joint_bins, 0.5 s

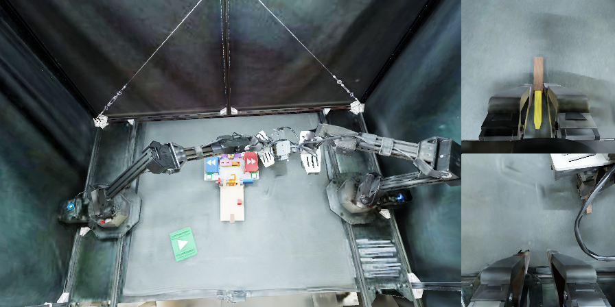R joints -27 -22 36 1 75 -24, 100 -265 152, 0 0 -100, 100 -5 0, 21. L joints 21 54 -33 -14 25 19, 212 -200 14, 12 -70 -71, -98 -18 1, 11. Camera -269 8 1036, 44 -1 -90, -5 -100 -2

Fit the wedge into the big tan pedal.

128 128 128 128 128 128 82 128 120 126 132 138 123 0
